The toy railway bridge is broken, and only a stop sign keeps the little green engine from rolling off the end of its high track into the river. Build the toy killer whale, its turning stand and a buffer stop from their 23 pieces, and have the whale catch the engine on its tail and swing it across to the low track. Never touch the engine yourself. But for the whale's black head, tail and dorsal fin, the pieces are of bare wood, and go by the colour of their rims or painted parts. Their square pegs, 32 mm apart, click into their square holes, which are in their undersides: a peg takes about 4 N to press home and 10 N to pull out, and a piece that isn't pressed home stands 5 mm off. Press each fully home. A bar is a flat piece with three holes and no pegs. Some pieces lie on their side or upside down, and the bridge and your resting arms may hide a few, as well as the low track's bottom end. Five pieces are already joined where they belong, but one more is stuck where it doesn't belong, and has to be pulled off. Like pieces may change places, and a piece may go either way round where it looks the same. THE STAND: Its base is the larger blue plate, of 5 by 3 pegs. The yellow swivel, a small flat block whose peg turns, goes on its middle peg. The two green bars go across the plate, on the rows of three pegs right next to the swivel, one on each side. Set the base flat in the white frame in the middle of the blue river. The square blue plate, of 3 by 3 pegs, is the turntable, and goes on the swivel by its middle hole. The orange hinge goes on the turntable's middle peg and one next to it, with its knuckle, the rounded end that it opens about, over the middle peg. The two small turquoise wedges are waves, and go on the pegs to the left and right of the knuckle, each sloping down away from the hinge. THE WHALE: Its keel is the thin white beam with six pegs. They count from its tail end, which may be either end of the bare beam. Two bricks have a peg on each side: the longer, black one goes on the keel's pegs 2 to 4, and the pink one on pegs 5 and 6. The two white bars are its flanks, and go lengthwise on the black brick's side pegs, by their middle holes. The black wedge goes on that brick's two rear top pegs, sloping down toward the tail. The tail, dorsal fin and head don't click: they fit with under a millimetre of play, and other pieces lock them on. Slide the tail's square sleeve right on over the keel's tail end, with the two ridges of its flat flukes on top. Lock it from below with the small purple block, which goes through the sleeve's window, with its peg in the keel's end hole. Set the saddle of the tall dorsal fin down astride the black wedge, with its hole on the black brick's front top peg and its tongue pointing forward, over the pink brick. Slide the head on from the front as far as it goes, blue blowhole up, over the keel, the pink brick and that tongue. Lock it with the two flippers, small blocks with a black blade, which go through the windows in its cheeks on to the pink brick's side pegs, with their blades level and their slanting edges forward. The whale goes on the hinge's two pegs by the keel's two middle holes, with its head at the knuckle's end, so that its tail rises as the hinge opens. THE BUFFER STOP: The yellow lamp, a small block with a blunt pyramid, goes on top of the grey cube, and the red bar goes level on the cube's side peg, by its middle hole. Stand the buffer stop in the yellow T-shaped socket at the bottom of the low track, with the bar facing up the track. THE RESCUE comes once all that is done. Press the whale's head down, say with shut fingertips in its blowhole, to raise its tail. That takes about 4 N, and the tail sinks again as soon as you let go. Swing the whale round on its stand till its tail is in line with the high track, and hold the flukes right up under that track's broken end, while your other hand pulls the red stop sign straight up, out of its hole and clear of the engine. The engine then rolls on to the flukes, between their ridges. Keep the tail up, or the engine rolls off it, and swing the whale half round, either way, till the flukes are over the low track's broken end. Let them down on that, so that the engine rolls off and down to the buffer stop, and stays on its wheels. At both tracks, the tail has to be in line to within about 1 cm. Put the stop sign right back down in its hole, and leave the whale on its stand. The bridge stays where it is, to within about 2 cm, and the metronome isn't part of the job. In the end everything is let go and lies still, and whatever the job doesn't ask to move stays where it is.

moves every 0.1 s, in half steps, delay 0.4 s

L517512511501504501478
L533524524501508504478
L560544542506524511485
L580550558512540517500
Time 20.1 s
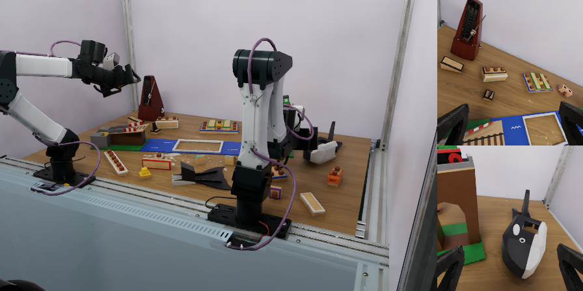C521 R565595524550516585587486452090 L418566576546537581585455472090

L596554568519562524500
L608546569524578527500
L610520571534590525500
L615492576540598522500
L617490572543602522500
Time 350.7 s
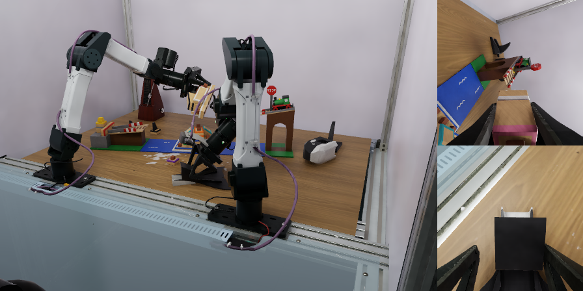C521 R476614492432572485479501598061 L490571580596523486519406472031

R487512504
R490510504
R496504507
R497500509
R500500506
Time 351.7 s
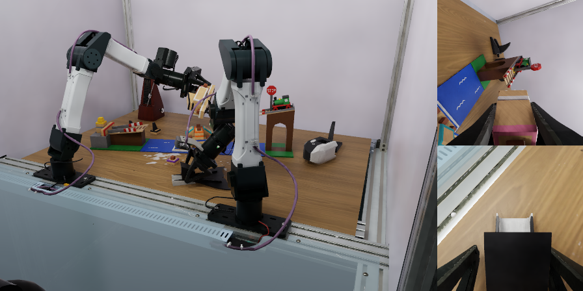C521 R473618492432572486480500598061 L490571580596523486519406472031

hold
R500500500500500500465
R500500500500500500465
R500500500500500500478
R501500499500500500488
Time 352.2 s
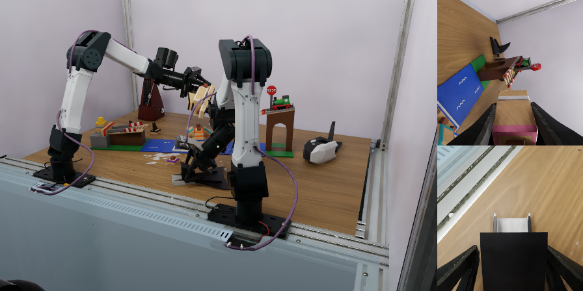C521 R473618493432572487481500598061 L490571580596523486519406472031

R501500499500500500487
R501500499500500500487
L482504493496494504490
L464510488493488507490
L445514482482474516490
L432500481478460520490
R501484499 L428476483476446524490
R501466499 L428466485473436527490
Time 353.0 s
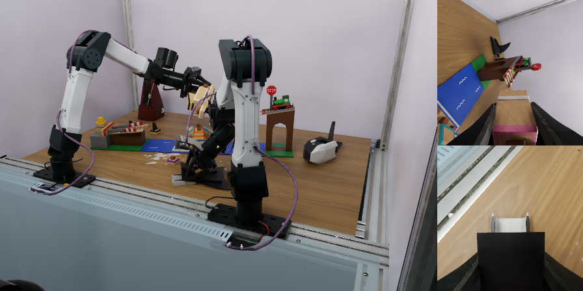C521 R473618493432572487481500598039 L489572580596524486520406473031

R503442503 L431480488466430532490
R506416508504504499490 L433500488461428537490
R520394537516514496490 L433518485457428539490
R533384555524524493490 L429528484454426542490
R559386574531542485490 L421528484454424542490
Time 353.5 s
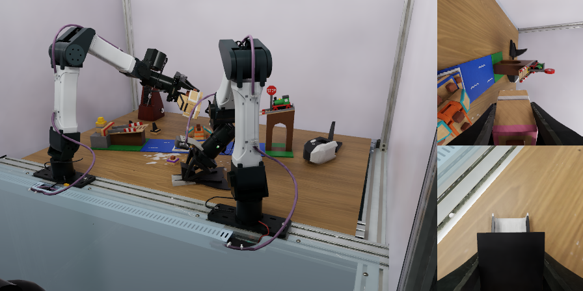C521 R473617492432572486481501598039 L477575576593537504537407494031

R575394587535556478490 L416524483454422542490
R583398595541566475490 L416516483459426539490
R586396604545572474490 L419502485465430536490
R586394612549574473490 L422490488473436530490
R591388622552574472490 L425484488478442526490
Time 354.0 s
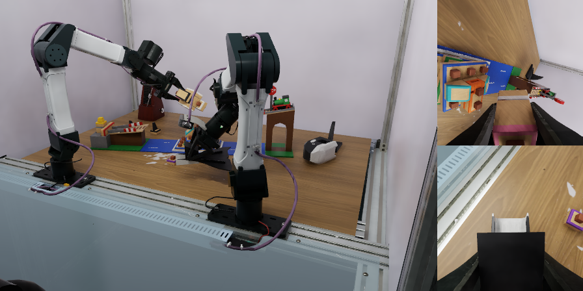C521 R477601498432574500492492599039 L466578572575561524553422534031

R585388628551568474490 L431484485485454519490
R582384628549564478490 L436484485490464513490
R557396622544550481490 L455480489499478507490
R533410616538540487490 L472476495503486503490
R508434600530528490490 L483480497504490501490
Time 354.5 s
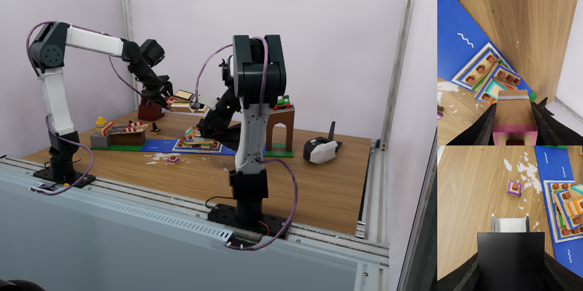C521 R489588511450578537525472593039 L454583569549582529550446568031

R491450584525520491490 L487484499504492501490
R491450564525514494490 L490482502507494501490
R501444554527514495490 L490482502507494501490
R511438549527512498490 L493482502507496498490
R512438545525512497490 L496484501
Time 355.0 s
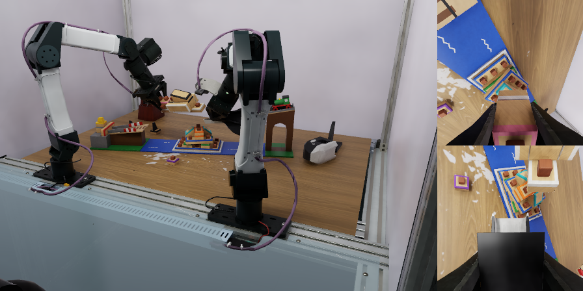C521 R495580526467577555541460582039 L449583566543586529546452575031

R510440544525510497490 L499492501
R509440542525508497490
R508448538523506497490 L503504500
R505464527516504498490 L503504500
R503482514510502498490 L503504500
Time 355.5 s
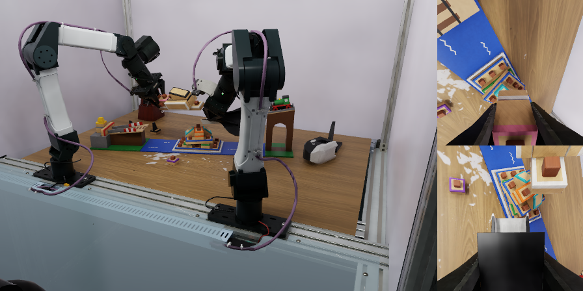C521 R493580528469577556543459581039 L447581567542585533543449575031

R501496504 L501504501
L501504501
R499504496 L501504501
R499506496 L503504500
R499506496 L503504500
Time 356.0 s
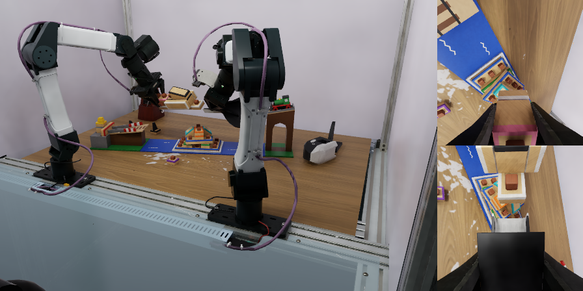C521 R495573534472571565545450574039 L447580567542584533543449575031

R500506494 L503504500
R500506494 L501504501
R499506496 L501504501
R499506496 L501504501
R499506496 L503504500
R499506496 L503504500
R499506496 L501504501
R499506496
R499502496
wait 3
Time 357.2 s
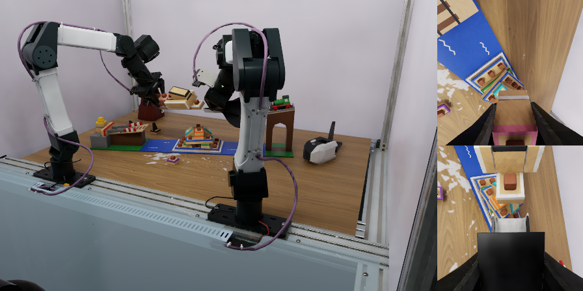C521 R495573534473571565545450574039 L447580567542584534543449574031

hold
hold
hold
hold
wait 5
R497502503
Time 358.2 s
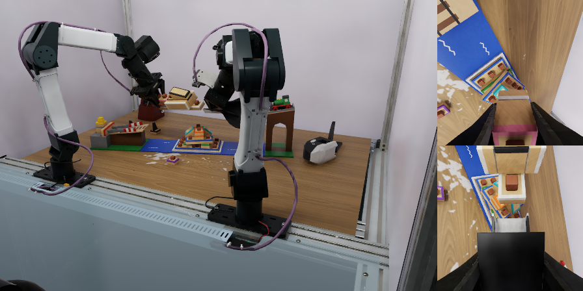C521 R495574533472571565545450574039 L447581567542584533543449575031

R496502504
R493502507
R493500510
R495500514
R495500517
R495500520
R495500523500502500490
R497498523
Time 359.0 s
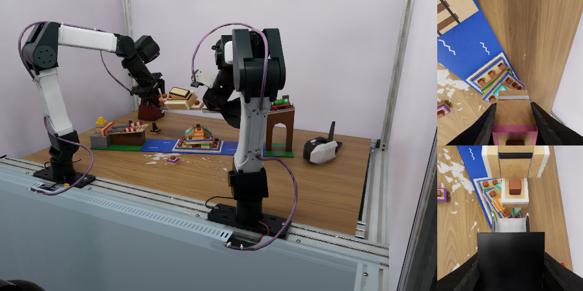C521 R493573533471571564543450575039 L447581567542584533543449575031

R502494524
R502490521504504501490
R502488521504504501490
R502488521506504500490
R502488521504504501490
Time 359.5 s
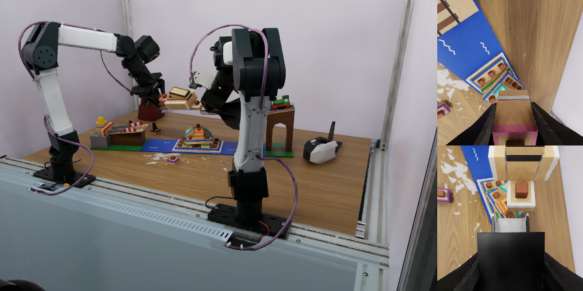C521 R492575533471572563542451576039 L447581567542584533543449575031

R502490521504504501490
R503490517504504501490
R504494510
R504496504
R504498501
R504500501
hold
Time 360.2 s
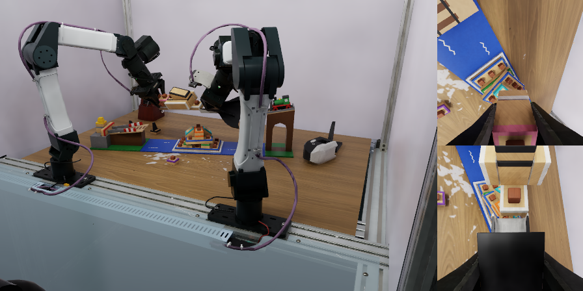C521 R491574535470571564543450575039 L447581567542584533543449575031

hold
hold
hold
hold
hold
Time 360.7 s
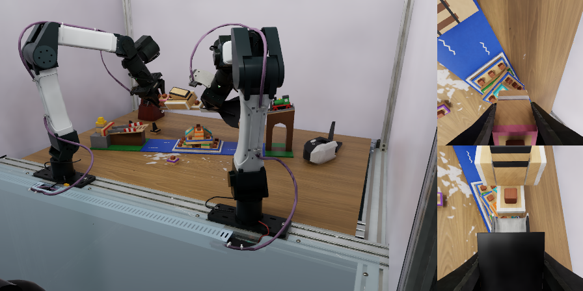C521 R492574536471570565544450574039 L447581567542584533543449575031

hold
R497500500
R494500503
R493502504500498500490
R492502506
R492502503
R493500502
R493498502
R492498500
R492498500
R494500500
hold
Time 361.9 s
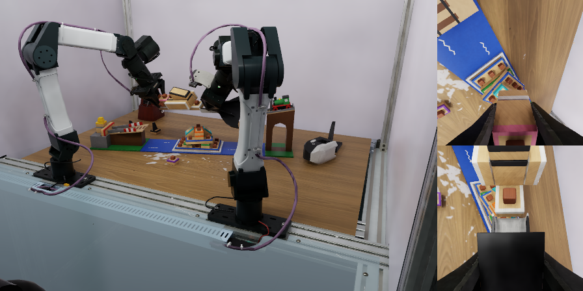C521 R492574537471571565544450574039 L447581567542584533543449575031

hold
hold
hold
hold
R494496503499502499490
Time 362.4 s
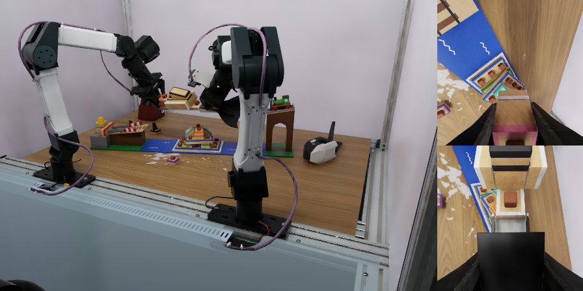C521 R491574537471570565543449575039 L447581567542584533543449575031

R487494504497506494490
R485496507497506494490
R485502507496504496490
R485502507
R485502507
R485502507
R485502507
R487502507
R487502507
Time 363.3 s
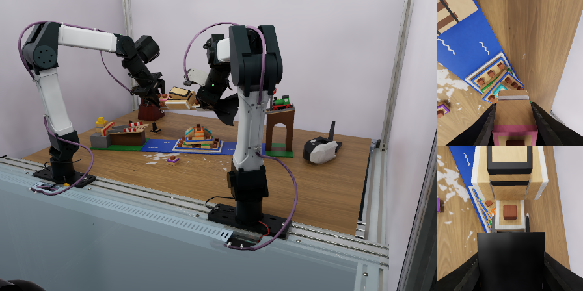C521 R488574539474572565543449574039 L447581567542584533543449575031

R486502509
R490500507
R493500504
hold
hold
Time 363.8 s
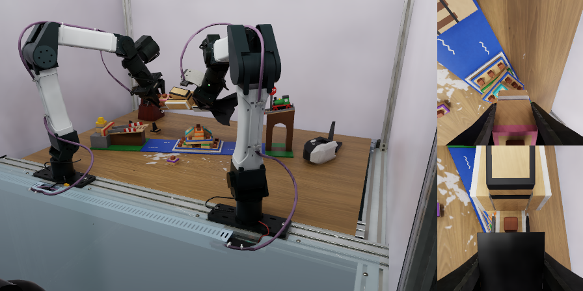C521 R485574540474572564543450575039 L447581567542584533543449575031

hold
R492498506 L504498496499502499490
R485498510 L511496491497504497490
R482500513504496504490 L510496493
R483500512506494506490 L508496494
R486500511504494504490 L507496496
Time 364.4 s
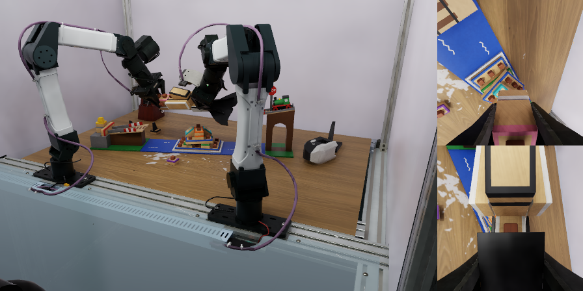C521 R484574541474572564544450575039 L447581567542584533543449574031

R483500514501494501490 L507496496
R479500516503498503490 L507496496
R478500514504502504490 L507496496
R476492513506500506490 L517490488498506493490
R473486513506496506490 L528484483497510489490
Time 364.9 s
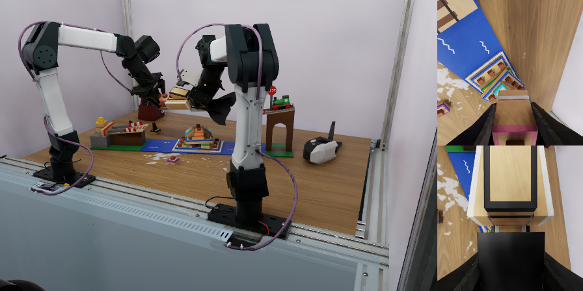C521 R482575543473572564543450575039 L447581567543584533543449574031

R476486513507492507490 L527484484497510489490
R479486510510490510490 L527484484497510489490
R479484510509490508490 L527484484497510489490
R478484512507488507490 L527484484497510489490
R492492506504494501490 L511490494500504494490
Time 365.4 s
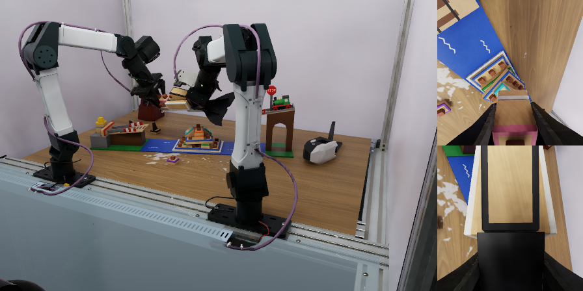C521 R480575544473572564544450575039 L447581567542585532543450575031

R506502503501500499490 L494498506503498503490
R504500501 L494498506
R504500501 L494498506
R504500501 L496498504
R503500503 L496498504
R503500503 L496498504
R504500501 L496498504
R504500501 L496498504
R504500501 L496498504
L496498504
L496498504
L496498504
L496498504
L494500503
L496502501
L496502501
L496502501
L496502501
L496502501
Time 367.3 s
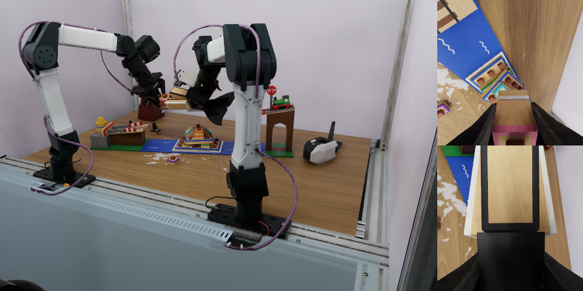C521 R480575545473572564544449574039 L447581567542584533543449575031

L496502501
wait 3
L497502500499500501514
L497502500500500500510
L497502500499498501508
hold
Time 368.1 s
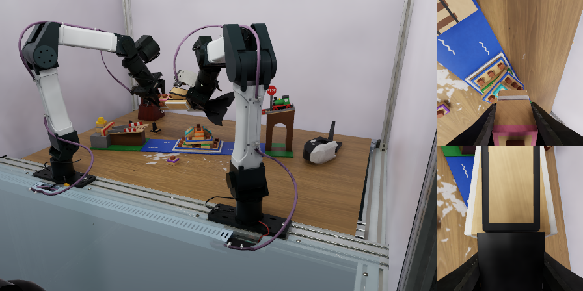C521 R480575545473572565543449574039 L447581567542584533543449575031

R500496500
R500496500
R500496500 L493490496
R500496500 L489480492
R499496501 L483470489
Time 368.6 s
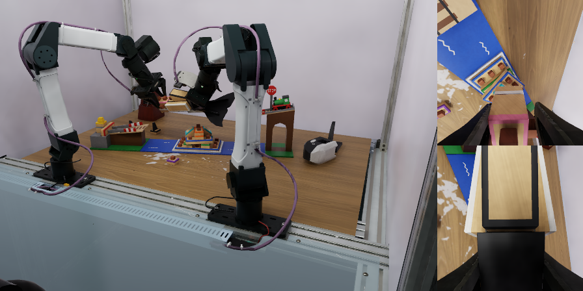C521 R480576544473572564542449575039 L447581567542585533544449574041

R499496501 L480464486
R499496501 L477458483
R499496501 L477456480
R499494501 L477456480
R499494501 L476460482
R499492504 L470460473
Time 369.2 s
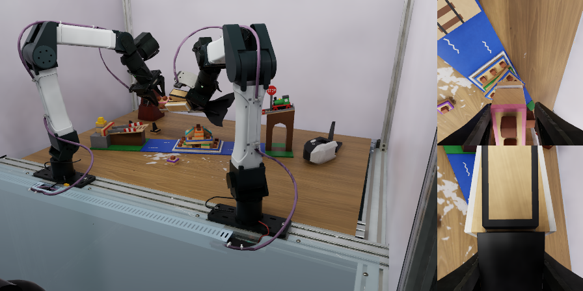C521 R480576544473572564542449575039 L446578566541585532544450575041

R499492504 L463458467499500501500
R499492504 L444460440510508510540
R499492504 L430462417520514517540
R499492504 L418486386536528532535
R499492504 L411518368547534546510
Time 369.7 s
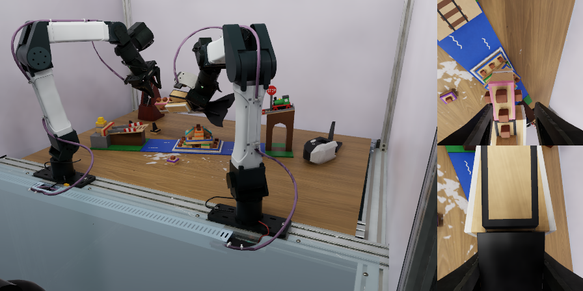C521 R480577544474573563542450576039 L443569563542584534544449574041

R499492504 L429568378554538559506
R499492504 L451596402563534564500
R499492504 L481614437572530564500
R499492504 L499614458579526560500
R479494490499498504490 L518610476583524553500
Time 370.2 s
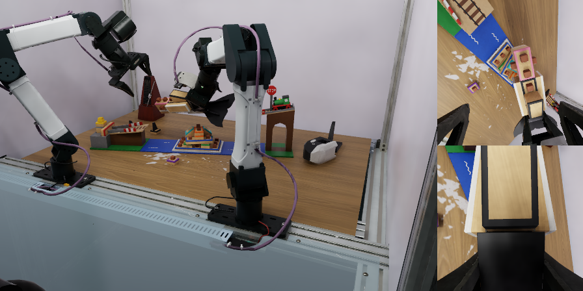C521 R480577544474573563543450575039 L434561542545580541559440554088

R462494476493496510490 L535600484584526543500
R437504456480492523490 L551596482584530537500
R417514436466486534490 L558596478582534533500
R411536425455480546490 L563590475577534527500
R413556420447476552490 L563588472571534525500
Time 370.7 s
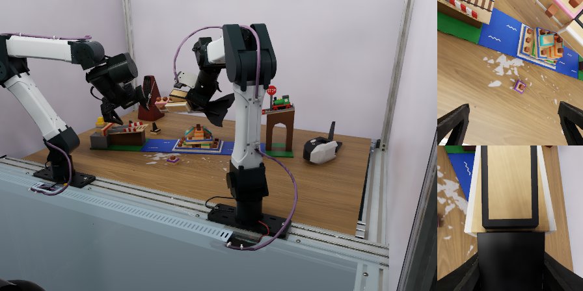C521 R480576544473573563543450575039 L434582522533576557590457505088

R423588427445476550490 L556576477558530518500
R430624429441474549490 L549566478548526514500
R448656441451480533490 L538548487537516505500
R463660452463486520490 L530538493528510502500
R476632468479490513490 L520516500521506498500
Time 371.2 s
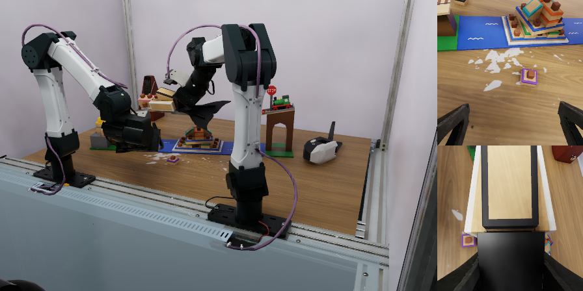C521 R467576537453572551546471584039 L445604513531557576595487470088

R480602480492492511490 L514496503516504496500
R481576487496492510490 L507486507516504496500
R486564483494492509490 L502486510516502498500
R488550478493492507490 L500486511516502498500
R490542473492492506490 L497488511516502501500
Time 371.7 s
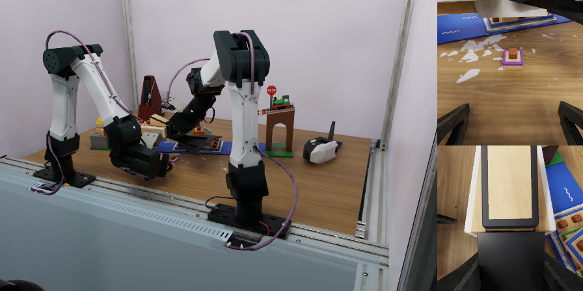C521 R461598530441574532544496590039 L451616508535549580592498461088

R491538469489490503490 L497490511514502500500
R494538466486490503490 L496494510511502503500
R495540465486490503490 L493498507509500503500
R495540465486490503490 L493502504
R497538466486492500490 L493504504
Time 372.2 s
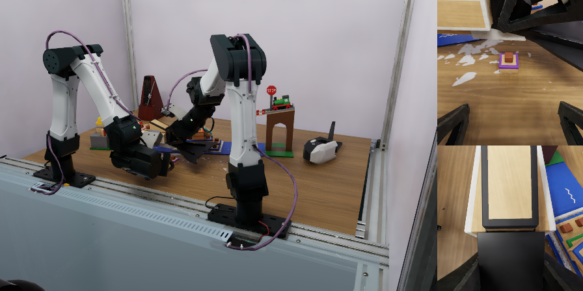C521 R459604532439571536544494589039 L453614508537546581592496460088

R498526476490494499490 L494502503
R498510487494496500490 L494500503
R497500492 L496500501
R498500493
R500502494
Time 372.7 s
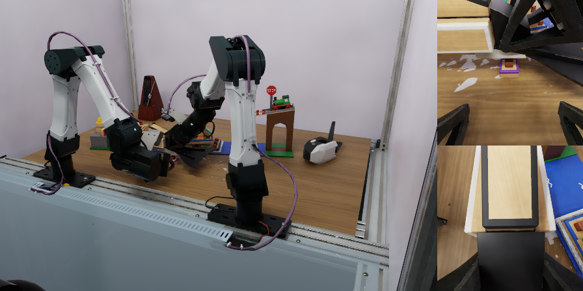C521 R459608529437571531542498591039 L453614509538542582591498459088

R501502496
R501502496
R501502496
hold
hold
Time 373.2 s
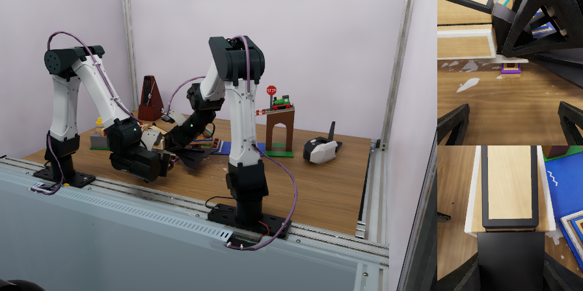C521 R458608528436571529541500591039 L452614509537542583591499459088

hold
hold
hold
R503502503
R503504503501502501490
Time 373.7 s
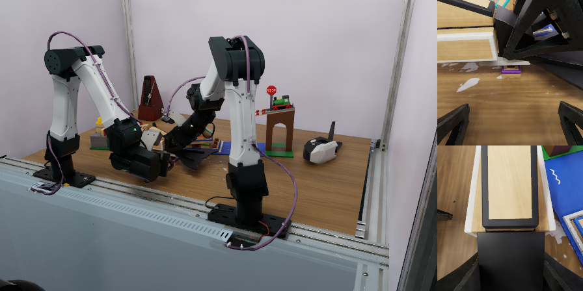C521 R458609528436572528541501591039 L452614509537542583591499460088

R503506506
R503508506503502503490
R503506511506502506490
R502506516506502506490
R500506517507502507490
R499504518507502507490
R500504517507502507490
R499502516504502507490
R500498517503502506490
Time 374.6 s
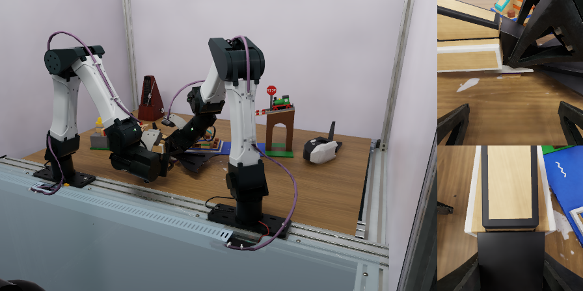C521 R459611526436572527541501591039 L452614509537542583591499460088

R502498516503504506490
R502498516
R502498516
R503500514
R502500510
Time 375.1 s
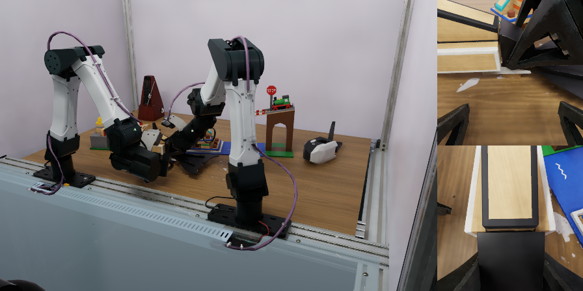C521 R458612526435571528540501592039 L452614509537542583591499460088

R499498504
hold
hold
hold
hold
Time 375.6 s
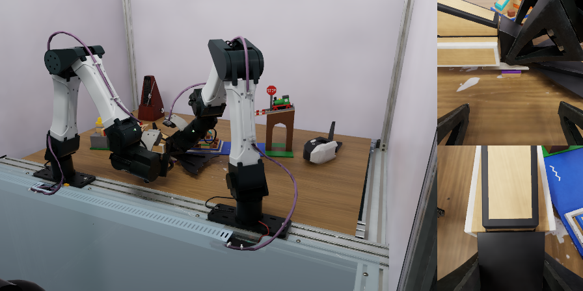C521 R459612528435569530541500591039 L452614509537543583592499460088

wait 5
R501506499499500499490
R501510499
R503514497497500497490
R503518497496500496490
R503516497
R504514499
R504512499
R503508500
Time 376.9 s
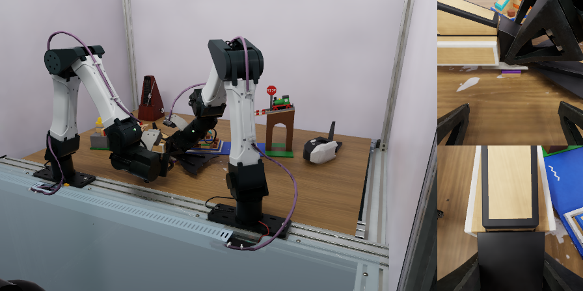C521 R459612528434569530542501591039 L452614509537543583592499460088

R503506500
R503506500
R503504500
R503504500
R503504500
